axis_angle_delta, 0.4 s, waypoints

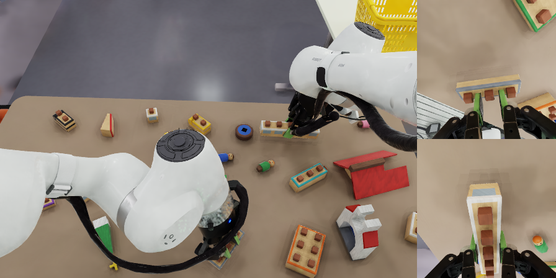R 642 -228 45, 3 30 -95, -100 1 -3, 32. L 291 -63 64, -4 -24 -97, 82 -56 10, 27. Camera 12 -32 778, 62 3 -78, 4 -100 0

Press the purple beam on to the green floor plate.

right position: 0.5 -1.4 -1.2; rotation: -0.59 0.80 0.07 2.3; gripper: 0.0
left position: 0.2 0.0 0.2; rotation: 0.35 -0.29 -0.89 9.8; gripper: 2.7
